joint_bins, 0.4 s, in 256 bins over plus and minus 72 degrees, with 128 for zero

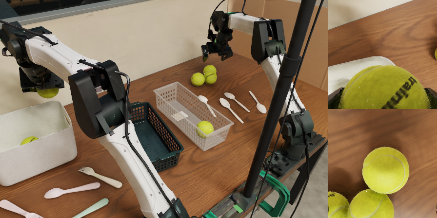R joints -19 141 134 -57 1 7, 545 -448 112, 38 -15 -91, -44 -90 -3, 92. L joints 10 130 137 -62 19 27, 558 309 233, 57 -20 -79, -35 -94 -2, 64. Camera -193 437 655, 63 -49 -60, -61 -79 1

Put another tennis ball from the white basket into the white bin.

128 128 128 128 128 128 255 134 130 92 165 133 122 64
